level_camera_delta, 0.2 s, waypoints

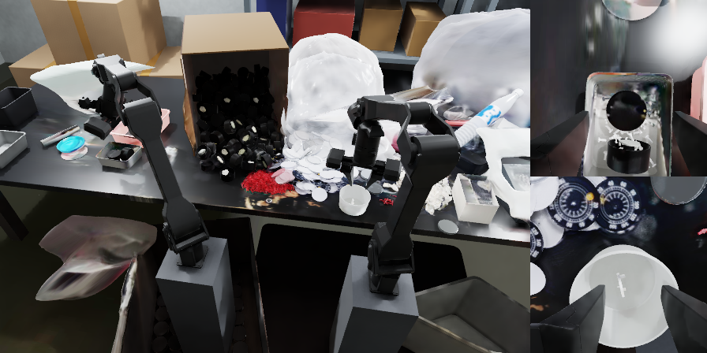R 260 640 708, 4 100 3, 93 -3 -36, 36. L -493 601 910, -42 90 9, 18 -1 98, 53. Camera 714, 0 65 76, 100 0 0

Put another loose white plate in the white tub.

R512500513500525496499 L500499500500500500502
